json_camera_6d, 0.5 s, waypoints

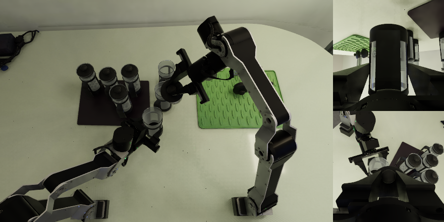R 14 -64 625, -73 42 54, -41 -90 16, 26. L -50 51 794, 56 -46 69, -79 -55 27, 69. Camera 867, -1 -42 -91
{"right": {"position": [0.014, -0.064, 0.625], "rotation": [-0.554, 0.107, -0.825, -0.406, -0.901, 0.155], "gripper": 0.026}, "left": {"position": [-0.050, 0.051, 0.794], "rotation": [-0.260, 0.693, 0.672, -0.789, -0.554, 0.265], "gripper": 0.069}}

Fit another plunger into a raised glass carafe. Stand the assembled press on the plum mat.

{"right": {"position": [-0.045, -0.027, 0.599], "rotation": [-0.465, -0.186, -0.866, -0.410, -0.821, 0.397], "gripper": 0.000}, "left": {"position": [-0.045, 0.064, 0.797], "rotation": [-0.272, 0.679, 0.682, -0.767, -0.581, 0.271], "gripper": 0.027}}
